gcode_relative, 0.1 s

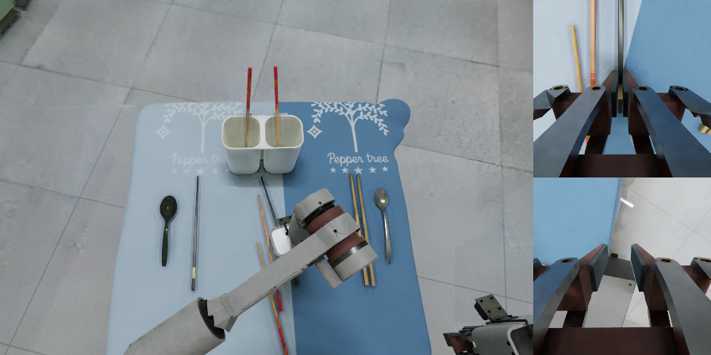R 356 -192 74, 1 0 -100, 22 -98 0, 27. L 498 77 17, 0 0 -100, 26 -97 0, 5. Camera 370 145 718, 40 -4 -92, -4 -100 3

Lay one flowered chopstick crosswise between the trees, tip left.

T1 G91 G1 X-0.8 Y15.4 Z-1.5 A-0.1 B0.1 C-0.2 S19.5
T2 G91 G1 X-7.1 Y0.7 Z12.2 A0.0 B0.0 C0.0 S0.0
